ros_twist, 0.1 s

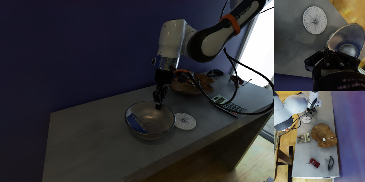R 493 447 65, -10 20 -97, -45 86 23, 4. Camera 138 763 436, 74 -43 -53, -51 -86 -2

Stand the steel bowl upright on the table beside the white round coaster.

twist: {linear: {x: -0.004, y: 0.000, z: 0.000}, angular: {x: -0.02, y: -0.02, z: -0.02}}
gripper: {position: 0.040}
